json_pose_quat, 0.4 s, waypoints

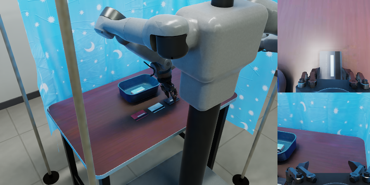R 297 -333 221, 79 22 -58, 27 -96 0, 89. L 302 -106 17, 2 -35 -94, -100 -6 0, 53. Camera -535 718 865, 67 -47 -57, -58 -82 0
{"right": {"position": [0.297, -0.333, 0.221], "rotation": [0.062, -0.880, -0.121, -0.455], "gripper": 0.089}, "left": {"position": [0.302, -0.106, 0.017], "rotation": [0.122, 0.716, -0.676, 0.126], "gripper": 0.053}}

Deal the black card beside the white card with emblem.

{"left": {"position": [0.303, -0.106, 0.015], "rotation": [0.119, 0.716, -0.676, 0.125], "gripper": 0.049}}
